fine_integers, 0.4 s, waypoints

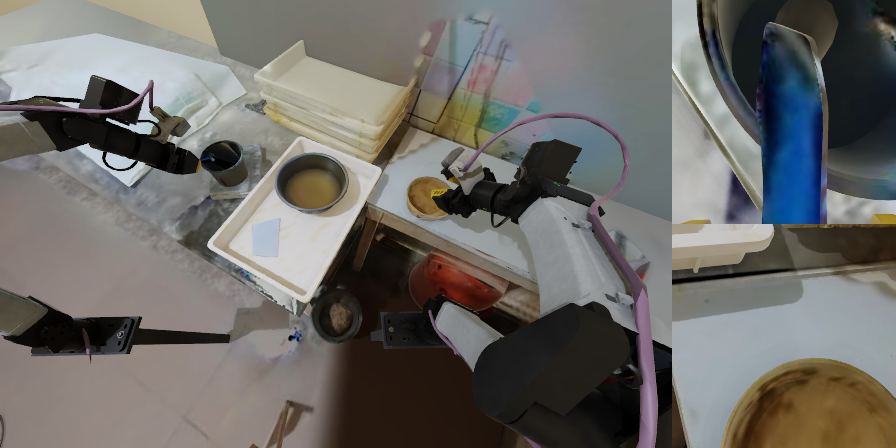R 297 -438 179, 70 38 -61, 65 -69 32, 44. L 400 197 143, 38 -34 -86, -43 -89 17, 43. Camera -24 -175 609, 46 -2 -89, -2 -100 1
29675,-43810,17854,-25028,-12276,-13679,4410,40020,19678,14275,27371,-5585,6645,4304

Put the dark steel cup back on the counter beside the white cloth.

29603,-43811,17885,-25015,-12322,-13756,4386,38275,19577,19480,27304,-5677,6685,4422
